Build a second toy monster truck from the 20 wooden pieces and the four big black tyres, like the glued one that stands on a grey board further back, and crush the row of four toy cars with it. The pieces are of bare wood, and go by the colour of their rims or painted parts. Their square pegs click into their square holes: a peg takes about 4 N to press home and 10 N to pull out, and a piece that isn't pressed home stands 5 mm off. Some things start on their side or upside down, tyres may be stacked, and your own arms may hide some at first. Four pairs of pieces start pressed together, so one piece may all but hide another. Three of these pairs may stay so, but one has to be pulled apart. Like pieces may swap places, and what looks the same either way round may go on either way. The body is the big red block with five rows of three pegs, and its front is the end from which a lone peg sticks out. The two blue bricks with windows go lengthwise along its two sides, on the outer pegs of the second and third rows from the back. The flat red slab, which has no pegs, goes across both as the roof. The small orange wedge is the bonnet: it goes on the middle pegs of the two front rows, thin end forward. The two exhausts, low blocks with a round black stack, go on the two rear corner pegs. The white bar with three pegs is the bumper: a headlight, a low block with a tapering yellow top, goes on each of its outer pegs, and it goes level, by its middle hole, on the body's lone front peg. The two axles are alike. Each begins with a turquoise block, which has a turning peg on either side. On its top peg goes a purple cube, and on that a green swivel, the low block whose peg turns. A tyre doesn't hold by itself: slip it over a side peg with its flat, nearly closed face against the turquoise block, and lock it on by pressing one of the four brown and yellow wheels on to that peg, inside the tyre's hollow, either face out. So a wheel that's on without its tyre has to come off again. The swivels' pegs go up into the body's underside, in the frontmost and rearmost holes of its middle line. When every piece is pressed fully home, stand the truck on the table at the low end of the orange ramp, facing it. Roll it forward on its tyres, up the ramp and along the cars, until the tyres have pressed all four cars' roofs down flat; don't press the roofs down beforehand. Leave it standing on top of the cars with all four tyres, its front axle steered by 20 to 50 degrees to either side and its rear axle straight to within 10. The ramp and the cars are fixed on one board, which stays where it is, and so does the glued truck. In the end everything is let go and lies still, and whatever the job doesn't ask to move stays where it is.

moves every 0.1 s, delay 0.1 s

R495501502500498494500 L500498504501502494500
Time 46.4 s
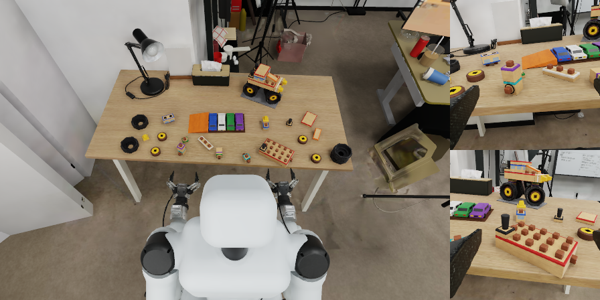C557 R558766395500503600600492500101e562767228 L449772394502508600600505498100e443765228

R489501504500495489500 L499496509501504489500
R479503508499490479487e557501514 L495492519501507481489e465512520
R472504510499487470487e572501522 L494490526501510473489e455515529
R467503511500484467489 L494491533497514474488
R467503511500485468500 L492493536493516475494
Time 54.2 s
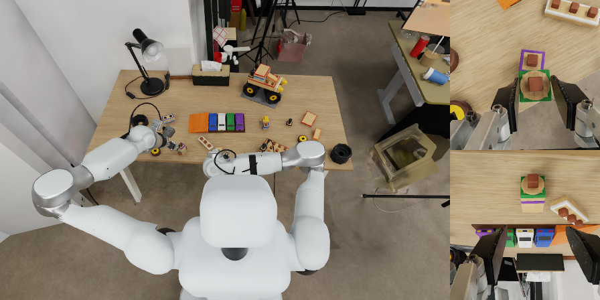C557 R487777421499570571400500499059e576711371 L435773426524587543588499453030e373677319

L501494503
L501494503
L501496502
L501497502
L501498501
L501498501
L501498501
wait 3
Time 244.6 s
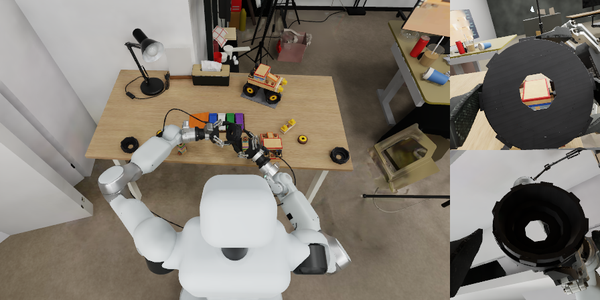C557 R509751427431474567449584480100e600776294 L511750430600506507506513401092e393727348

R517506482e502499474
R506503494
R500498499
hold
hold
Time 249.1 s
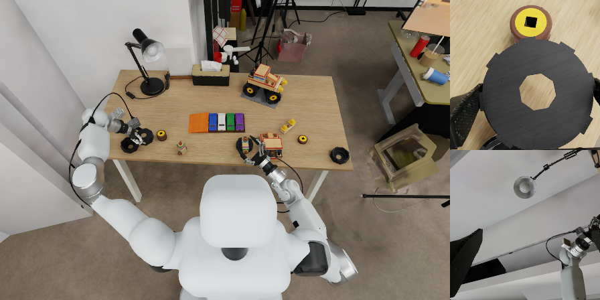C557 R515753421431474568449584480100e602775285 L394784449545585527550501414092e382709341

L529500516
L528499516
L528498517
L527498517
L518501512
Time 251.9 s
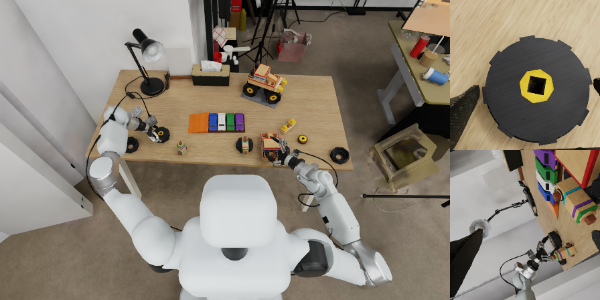C557 R547762422436526572490590458100e623755281 L410792458545585527549502413100e389713349

R565509503488504473500e511485513 L502470487512519510489
R566507504488505475500 L511479486515526513489
R568508505487505474500 L518485483516529515490
R567510504487505473500e508483528 L517486484516529515495
R566511504487504473500e501494531 L517488483516529515500
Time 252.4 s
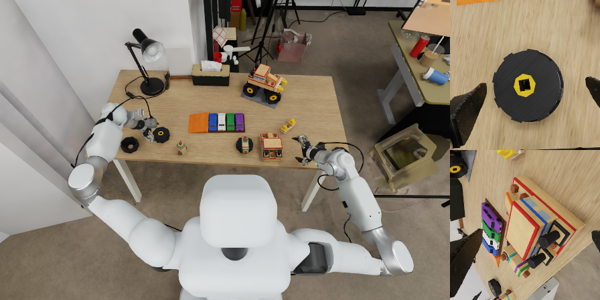C557 R581769422466569563528572437100e633740289 L411780452537587533509531406089e379706338

R561509504487504476500 L516490484516529515500
R562508504488504476500 L516492484514526513490
R560509504488504476500 L514494486513523511491
R553509503489504478500 L514496485514525512491
R546508503490503481500e500486523 L514497483515527514500
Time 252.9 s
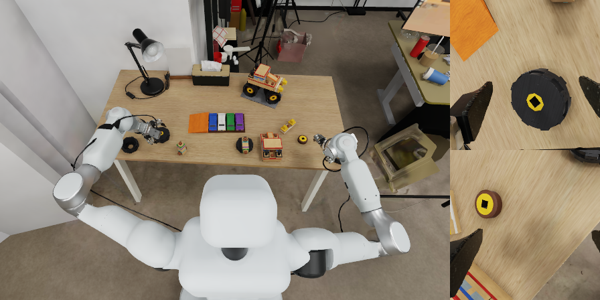C557 R614775422507589545549536421100e634735304 L417775446533585541457552426079e373702328

R543509502490503483500e501484520 L516497483516528515500
R546508501490503483500 L517497483516528514500
R543508501491503483500 L516499483513525513490
R544508500491503482500 L513501484511522511491
R528504499495502489500 L513502485512523511492
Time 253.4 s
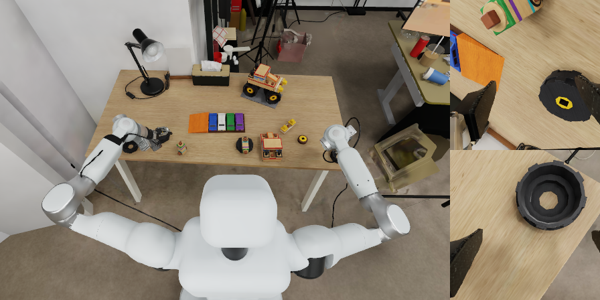C557 R635780423537588529552506415100e634727314 L423772439532581550418550472071e369702318

R511500499498502497500 L512502485513523512500
R503499500e503487501 L513502486512522511500
R503499500e504487500 L513503486511521510500
R504499499 L510504488510518509500
R503500499 L509505488509516508500
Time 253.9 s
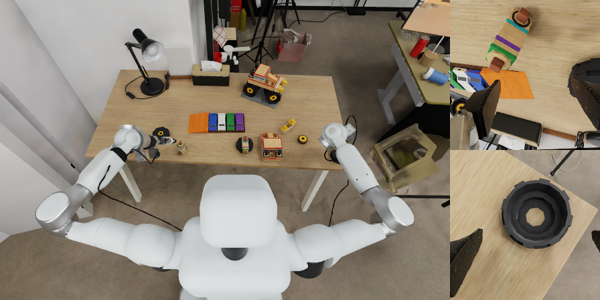C557 R639780423543587525551500414100e635721317 L428773434536576554407532518065e366703311

R502500499 L509505489509516508495
Re503488499 L508507489508515508495
Re503486499 L508508489508514508494
L508508489508515508500
L508509489507515508495
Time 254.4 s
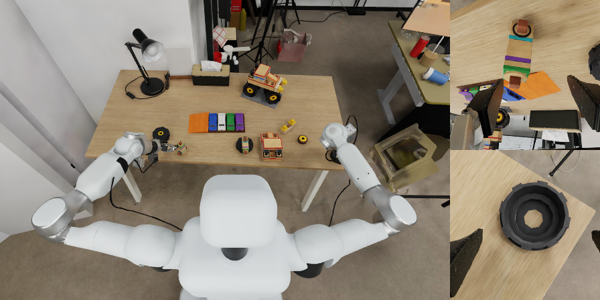C557 R640780423544586525551499414100e635718316 L432774430540572557413511548060e365703306

L507508490507514507500
L504506492504508504500
Re502492499 L501505495
Re502493499 L501503498
L500503499
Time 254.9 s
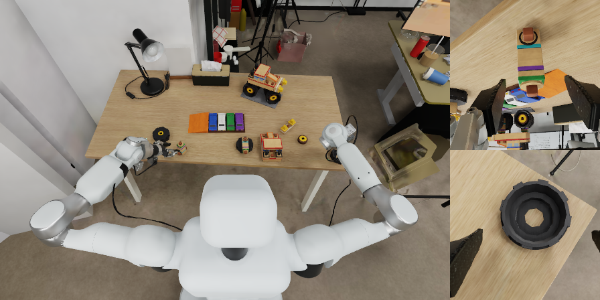C557 R640780423543587525551500414100e636717316 L434775427544570556421500561056e365703304

L500503499
L500503498
L500502499
hold
hold
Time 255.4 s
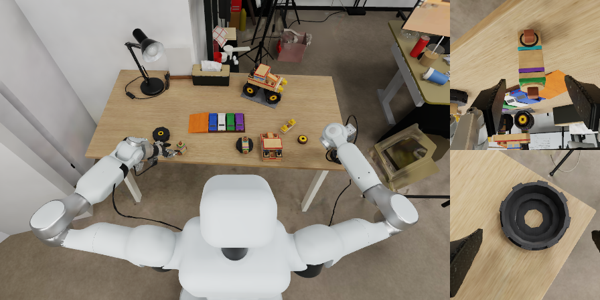C557 R640780423543587525551500414100e636716316 L434776427543570556421500561056e365703304

hold
L501505501
L502509503
L504519505
L505526508
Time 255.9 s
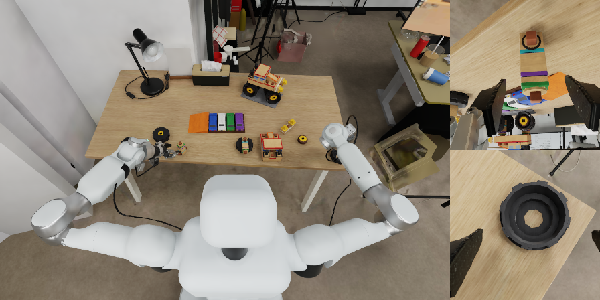C557 R640780423543587525551500414100e636716316 L435778428544570556421499562056e365703306

L506530508
L506529509
L506524511
L506520511
L505513510
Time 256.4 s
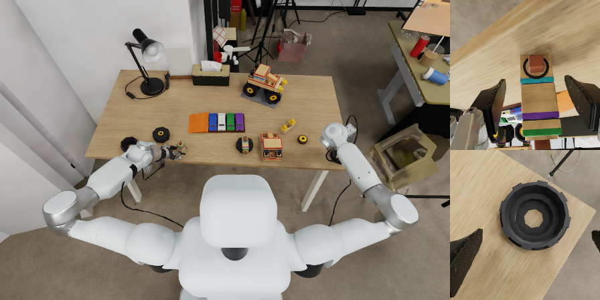C557 R640780423543587525551500414100e636716316 L439791432544570556421500562056e367706314

L503510508
L500505505500500500463
L499502502500500500463
L498501500500500500473
L498500500500500500489
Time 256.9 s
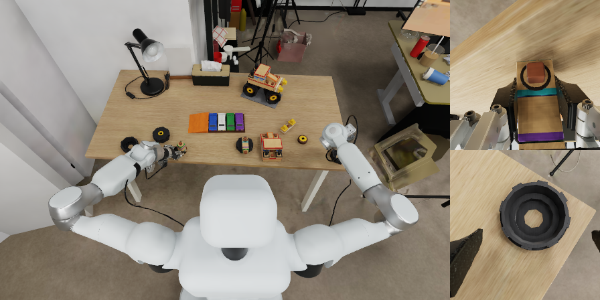C557 R640780423543587525551500414100e636716316 L441794435544570556421500562031e369707318

L499500500500500500489
L499500500500500500489
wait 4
L499494501
L499488501
L507474500497498491490
L516462498494497481490
L518461501492496473490
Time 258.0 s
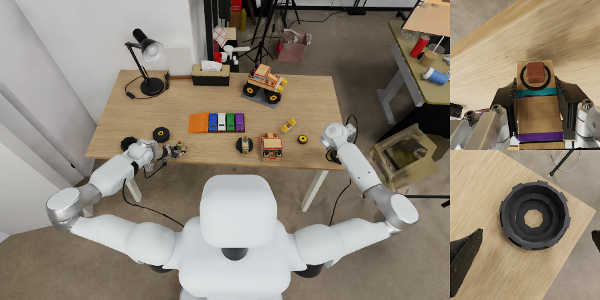C557 R640780423543587525551500414100e636716316 L443789433550569553421510560031e368707317

L517468501490495469490
L515474502489493469490
L514476501489493468490
L512474503489493468490
L508475505489492469490
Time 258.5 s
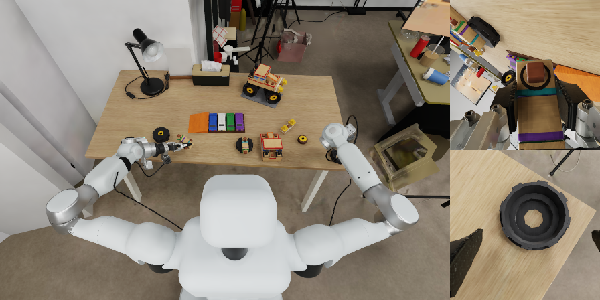C557 R640780423543587525551500414100e636716316 L452773432577541549437564545031e368708316

L505473507489491469490
L503473508488490469490
L498473510488489469490e501515496
L496474510489489469490e500515495
L492477511488488470490
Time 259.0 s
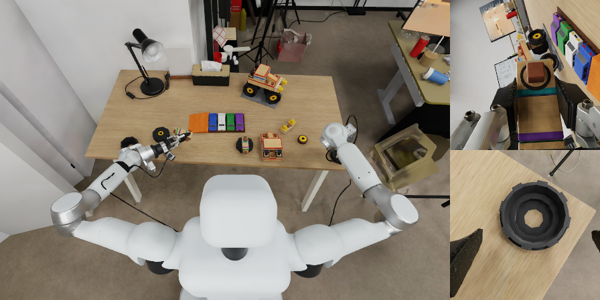C557 R640780423543587525551500414100e636716316 L452759437580505559480596519031e368713315

L491479511487488471490
L489481512487487471490
L485485512487485472490
L483489512486485473490
L482491511486485473490
